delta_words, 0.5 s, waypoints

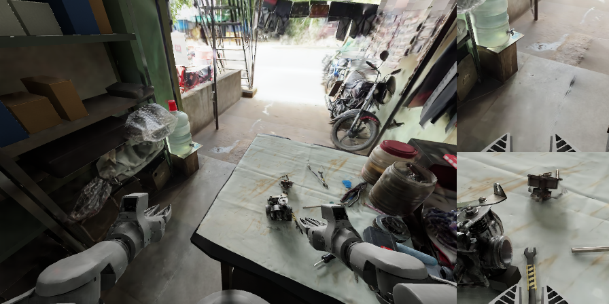R 284 574 348, -3 67 74, 100 -1 6, 16. L -220 492 343, -1 59 81, 100 0 2, 30. Base. Camera 649, 0 59 81, 100 0 0

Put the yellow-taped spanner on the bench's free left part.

R down 25 tipnear 2 open 1 L right 0 tipaway 0 open 1 B500500500
